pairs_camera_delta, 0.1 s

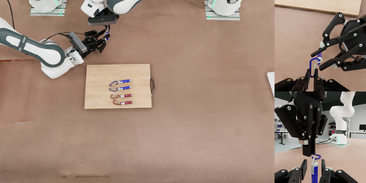R -162 -296 1082, 77 -61 19, 63 73 -24, 33. L -150 -330 1066, 1 31 95, -99 10 -2, 13. Camera 1030, 0 -32 -95

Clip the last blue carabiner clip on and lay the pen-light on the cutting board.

R: position x=-19 y=+16 z=-1 rotation rx=+0.0 ry=-0.7 rz=+0.8 grip=-1 | L: position x=+1 y=-3 z=-10 rotation rx=+0.1 ry=-0.2 rz=+0.7 grip=-13
